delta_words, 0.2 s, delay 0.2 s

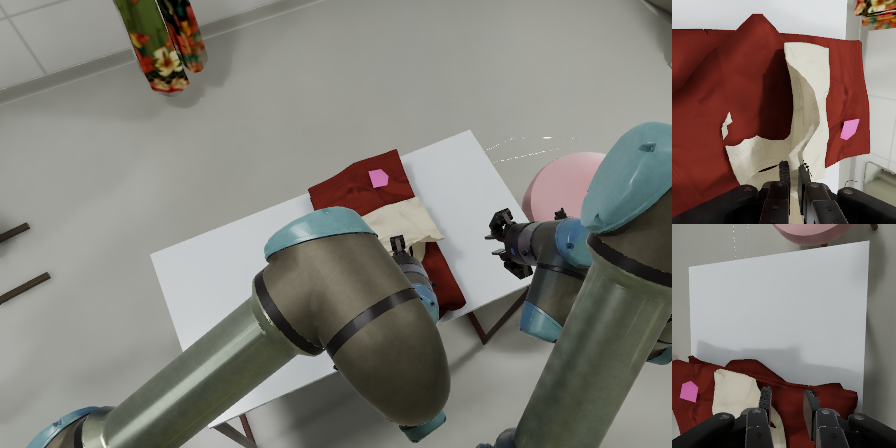R 320 1100 471, -16 91 38, 36 42 -84, 30. L 135 1173 478, 2 76 65, -23 -63 74, 9. Camera 1335, 0 91 42, 100 0 0

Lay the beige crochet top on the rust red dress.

R up 1 tipaway 0 open 1 L down 13 near 3 tipaway 2 tipleft 1 close 9
